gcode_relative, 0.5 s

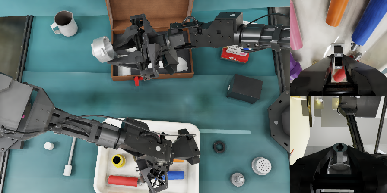R 116 84 238, -18 97 -19, -98 -19 -5, 23. L -135 11 35, -12 20 -97, -93 -35 4, 13. Camera -159 -11 792, 30 3 -95, 2 -100 -2

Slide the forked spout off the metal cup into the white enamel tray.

T1 G91 G1 X-50.5 Y-27.7 Z-47.2 A-25.0 B-6.1 C27.0 S0.0
T2 G91 G1 X1.7 Y-8.4 Z11.1 A-2.0 B0.2 C0.2 S26.1
